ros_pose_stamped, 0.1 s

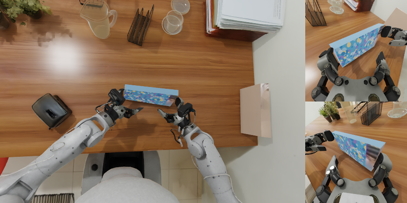R 371 -184 129, 76 58 -29, 51 -82 -27, 113. L 386 -19 128, 63 -71 -31, -67 -70 26, 114. Camera 303 16 921, 9 -16 -98, 3 -99 16
right_pose: {position: {x: 0.3711, y: -0.1837, z: 0.1295}, orientation: {x: -0.791, y: -0.146, z: -0.532, w: 0.266}}
right_gripper: {position: 0.1135}
left_pose: {position: {x: 0.3860, y: -0.0194, z: 0.1279}, orientation: {x: 0.776, y: -0.227, z: 0.498, w: 0.315}}
left_gripper: {position: 0.1140}

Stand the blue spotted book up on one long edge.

right_pose: {position: {x: 0.3597, y: -0.1742, z: 0.1235}, orientation: {x: -0.789, y: -0.149, z: -0.529, w: 0.274}}
right_gripper: {position: 0.1103}
left_pose: {position: {x: 0.3694, y: -0.0287, z: 0.1229}, orientation: {x: 0.770, y: -0.237, z: 0.494, w: 0.327}}
left_gripper: {position: 0.1098}
